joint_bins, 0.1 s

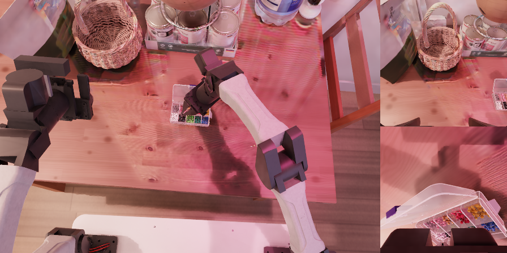R joints 30 146 129 -61 -20 74, 404 46 44, 0 39 -92, -66 -69 -29, 2. L joints -1 71 72 -39 0 0, 343 296 257, 78 -2 -62, -2 -100 0, 74. Camera 72 13 933, 31 1 -95, 6 -100 1

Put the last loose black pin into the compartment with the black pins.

128 128 126 130 128 128 0 128 128 128 128 128 128 255
